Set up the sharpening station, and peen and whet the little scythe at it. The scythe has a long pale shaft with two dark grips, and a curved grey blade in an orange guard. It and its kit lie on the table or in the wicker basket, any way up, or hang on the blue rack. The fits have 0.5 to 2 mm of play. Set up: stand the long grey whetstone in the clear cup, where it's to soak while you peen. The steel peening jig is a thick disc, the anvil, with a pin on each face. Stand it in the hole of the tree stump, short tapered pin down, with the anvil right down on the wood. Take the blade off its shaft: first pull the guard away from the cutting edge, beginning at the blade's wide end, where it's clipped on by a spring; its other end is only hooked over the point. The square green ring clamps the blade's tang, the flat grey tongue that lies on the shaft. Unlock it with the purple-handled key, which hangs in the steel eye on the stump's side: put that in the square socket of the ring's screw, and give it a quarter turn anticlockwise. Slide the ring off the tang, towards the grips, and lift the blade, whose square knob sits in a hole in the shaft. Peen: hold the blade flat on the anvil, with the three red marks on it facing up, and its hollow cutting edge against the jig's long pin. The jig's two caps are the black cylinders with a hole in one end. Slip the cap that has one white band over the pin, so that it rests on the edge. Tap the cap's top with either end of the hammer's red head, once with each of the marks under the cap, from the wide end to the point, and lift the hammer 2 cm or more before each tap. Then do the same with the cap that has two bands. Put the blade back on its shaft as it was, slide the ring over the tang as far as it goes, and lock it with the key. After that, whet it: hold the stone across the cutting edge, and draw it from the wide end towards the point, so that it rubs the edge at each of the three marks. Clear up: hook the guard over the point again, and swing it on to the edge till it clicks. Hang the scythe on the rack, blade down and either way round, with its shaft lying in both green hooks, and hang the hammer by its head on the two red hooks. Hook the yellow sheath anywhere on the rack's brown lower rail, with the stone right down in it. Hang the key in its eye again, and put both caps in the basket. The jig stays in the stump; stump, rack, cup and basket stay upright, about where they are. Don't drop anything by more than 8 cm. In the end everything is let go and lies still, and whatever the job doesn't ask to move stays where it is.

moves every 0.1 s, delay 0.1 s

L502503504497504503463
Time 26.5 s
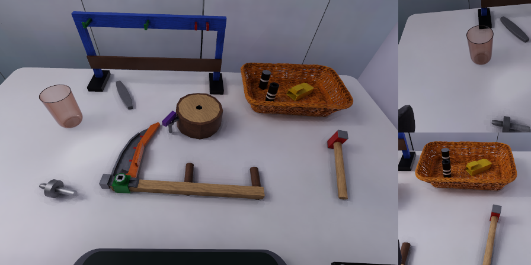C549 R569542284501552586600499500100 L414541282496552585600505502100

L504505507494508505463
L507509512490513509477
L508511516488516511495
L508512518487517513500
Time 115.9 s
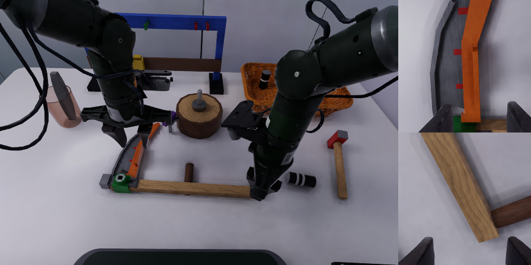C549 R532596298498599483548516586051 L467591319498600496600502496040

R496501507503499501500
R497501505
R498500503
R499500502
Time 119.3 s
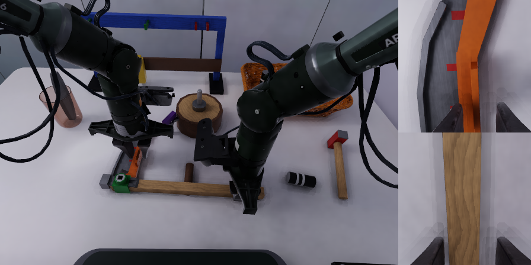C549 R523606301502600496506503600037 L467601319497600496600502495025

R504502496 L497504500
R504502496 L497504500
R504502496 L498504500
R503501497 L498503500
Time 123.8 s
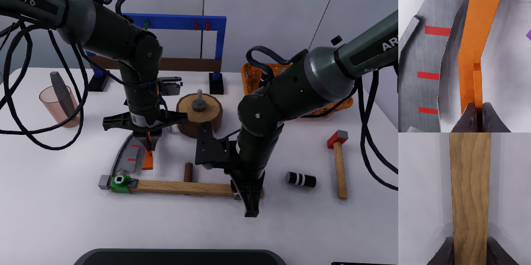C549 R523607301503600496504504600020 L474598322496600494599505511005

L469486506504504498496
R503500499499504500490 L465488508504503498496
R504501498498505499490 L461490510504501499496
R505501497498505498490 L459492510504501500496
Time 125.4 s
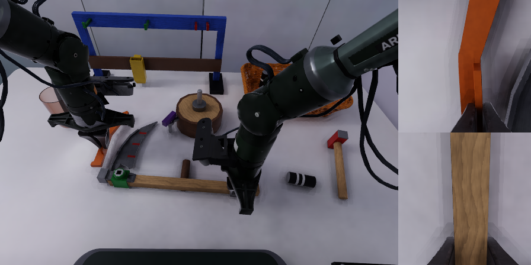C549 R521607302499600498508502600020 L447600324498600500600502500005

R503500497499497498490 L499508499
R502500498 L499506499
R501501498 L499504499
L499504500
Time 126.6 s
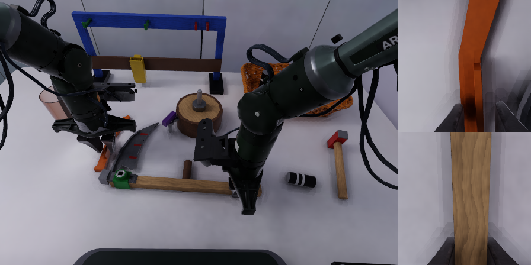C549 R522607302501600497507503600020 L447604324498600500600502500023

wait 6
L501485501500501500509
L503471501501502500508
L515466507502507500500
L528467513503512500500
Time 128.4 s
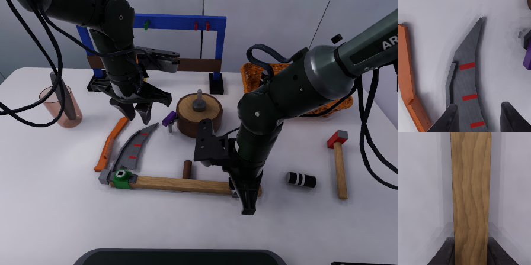C549 R522607302501600497507503600020 L469587335501600507595501469031

L521489506501509501500
L518491505501508501500
L518491505501508501500
L516491505501508500500
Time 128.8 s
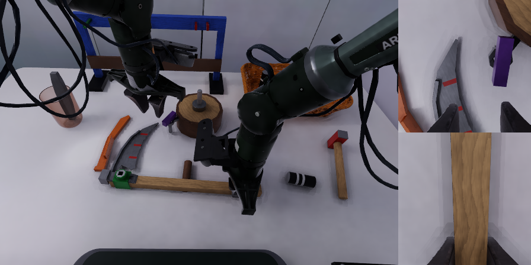C549 R522607302501600497507503600020 L475584338502600509592502461031

L514492504501507500500
L512493503501506500500
L511494502501505500500
L511494501500505501500
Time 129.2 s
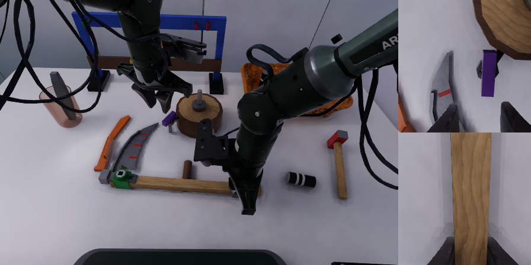C549 R522607302501600497507503600020 L479583339503599510589502455031

L511494501500505501500
L510494501500504500500
L507495500500503500500
L505496500
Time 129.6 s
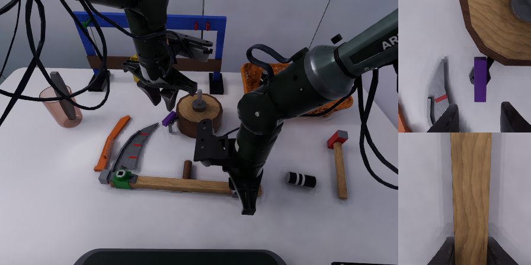C549 R522607302501600497507503600020 L481582340503599510588502452031

L504497499
L503497499
L503497498
L504497498
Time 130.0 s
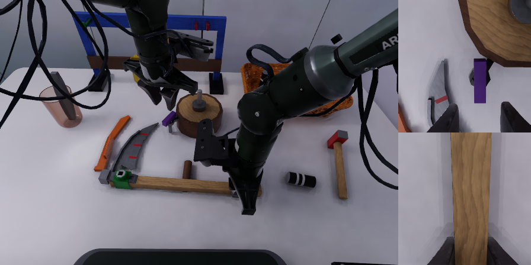C549 R522607302501600497507503600020 L481582340503599510588502452031

L503498499
L502498500
hold
hold
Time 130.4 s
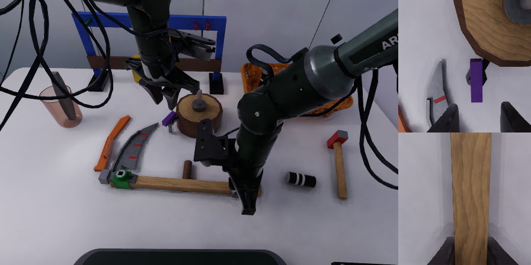C549 R522607302501600497507503600020 L482581340503599510587502451031

hold
hold
L501511501501501500492
L501520503501502500492
L502524503501502500495
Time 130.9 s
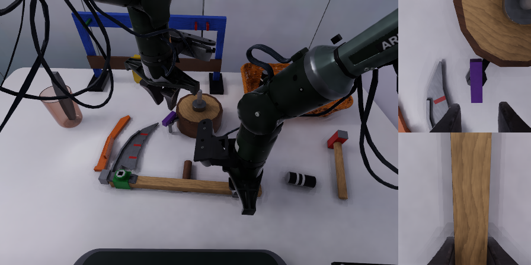C549 R522607302501600497507503600020 L482582340503599510587502450026

L501524503
L500520503
L500517503
L500513503
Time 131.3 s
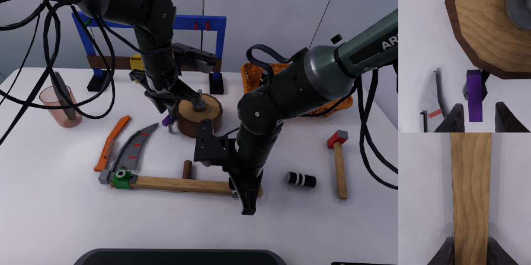C549 R522607302501600497507503600020 L483589341503599510586502449023

L499511503
L499511502
L499511502
L498512502
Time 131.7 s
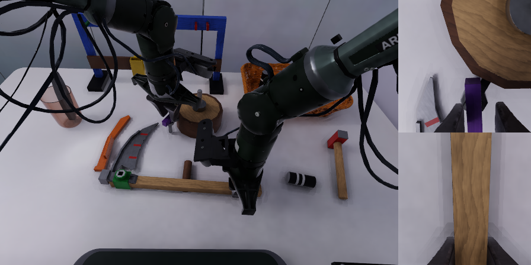C549 R522607302501600497507503600020 L483592341503599510586502449023

L498511502
L498508501
L498505501
L497503502
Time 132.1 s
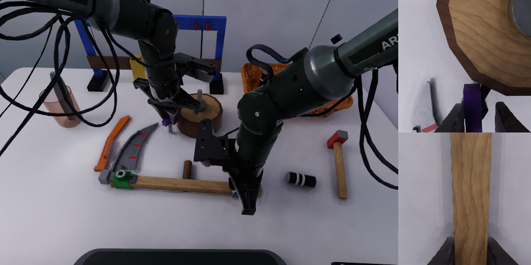C549 R522607302501600497507503600020 L483594341503599510586502449023

L497502501
L497502501
L497502502
L498502502
L498501502
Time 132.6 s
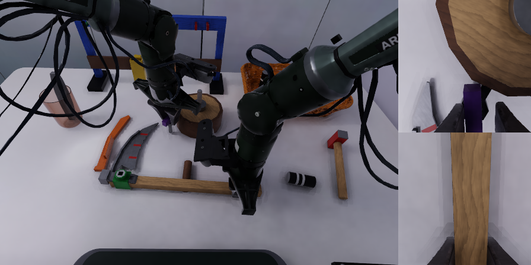C549 R522607302501600497507503600020 L483595341503599510586503448023

hold
hold
hold
hold
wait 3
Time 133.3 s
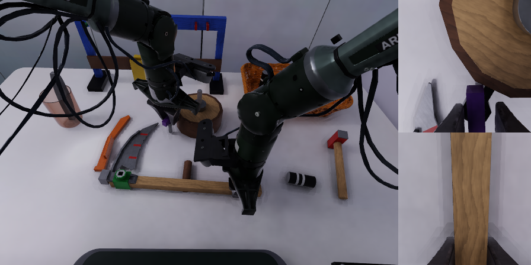C549 R522607302501600497507503600020 L483595342503599510586503449023

L500500500500501500477
L500500500500501500477
L500500500500500500489
L500500499500500500489
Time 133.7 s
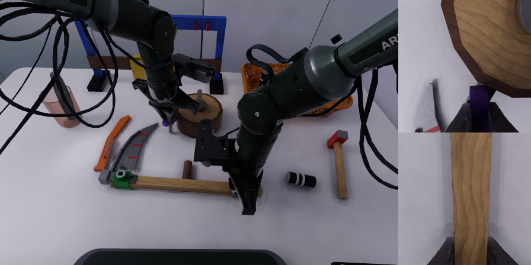C549 R522607302501600497507503600020 L483595342503599510586503449012

L500500500500500500489
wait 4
L500489499
L500479499
L500470499
L501461500
L501457500
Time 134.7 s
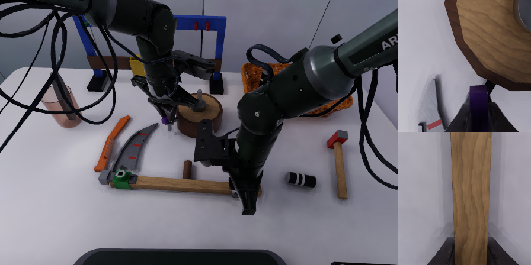C549 R522607302501600497507503600020 L482591342502599510586503449012

L501457499
L501469498
L501480498
L502488498
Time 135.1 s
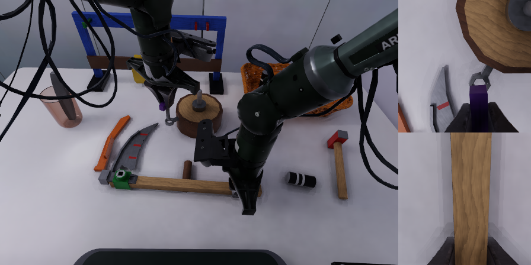C549 R522607302501600497507503600020 L482582342502599510586503449012

L502491499
L498492493501507499490
L494494486501512499490
L489497478500519499490
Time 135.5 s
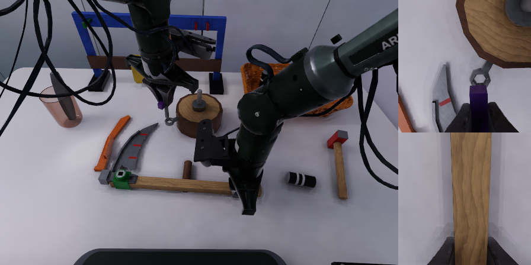C549 R522607302501600497507503600020 L481580341502599510584504446012

L486501473500522499490
L484503472500524499490
L483503472500524499490
L483502473500524499490
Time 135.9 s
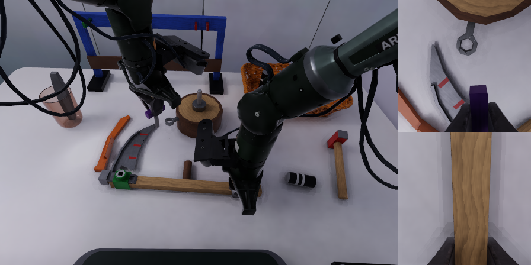C549 R522607302501600497507503600020 L476580332505600508568503426012

L483502473500524499490
L483502473500524499490
L482503473499524499490
L482503472499524499490
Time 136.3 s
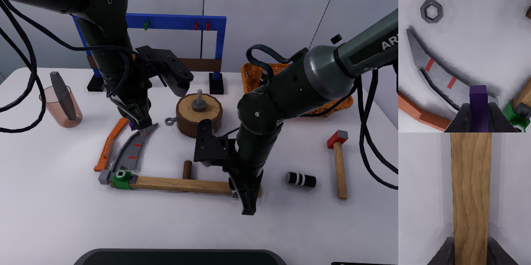C549 R522607302501600497507503600020 L469580323507600505544502410012

L482503472499524499490
L483503473499523499490
L486503477500520498490
L488502481500516498490
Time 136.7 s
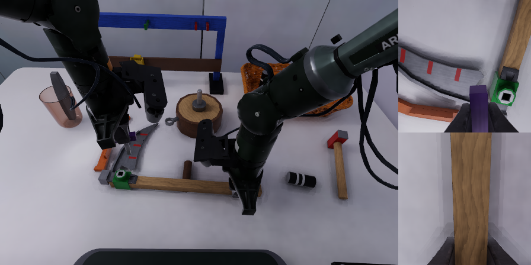C549 R522607302501600497507503600020 L463580314508600501518500402012

L493502488500509499490
L495502491500507499490
L495502491499506499490
L494502491499507499490
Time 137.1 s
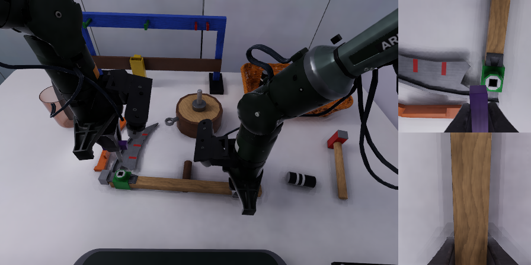C549 R522607302501600497507503600020 L460580310509600500504500400012

L494502491499506499490
L494502491499505499490
L495502490499505499490
L495502490499505500490
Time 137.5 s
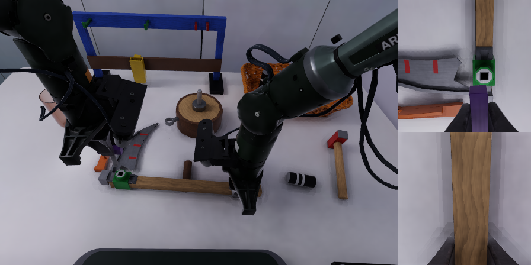C549 R522607302501600497507503600020 L459581308510600499496500400012

L497502493499503500490
L498502496
L499502497
L499501498
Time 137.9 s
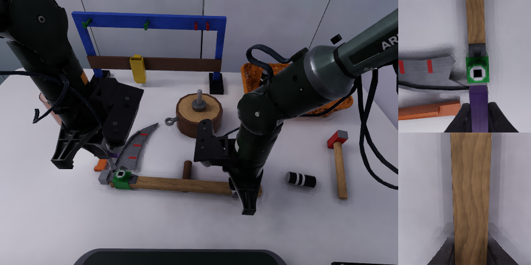C549 R522607302501600497507503600020 L458581307510600499492499400012

L499501498
L499502498
L499501498
L500501498
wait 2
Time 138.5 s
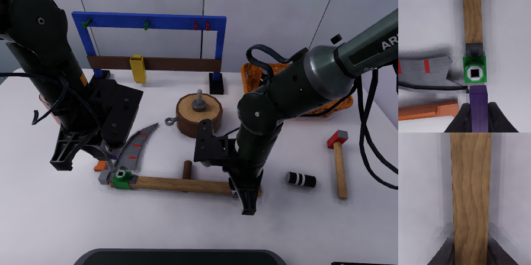C549 R522607302501600497507503600020 L458581306510600498492499400012

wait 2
L503502501
L505503501
L508504501
L508505501
L507508501
L506510501
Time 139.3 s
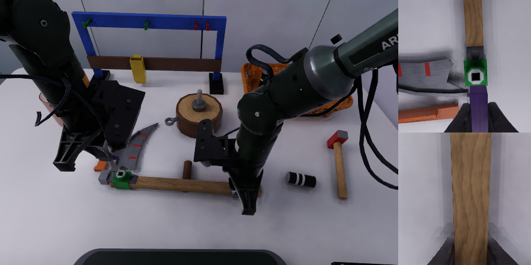C549 R522607302501600497507503600020 L459582306510599498492499400012

L504509501
L503507499
L503505498
L502504498
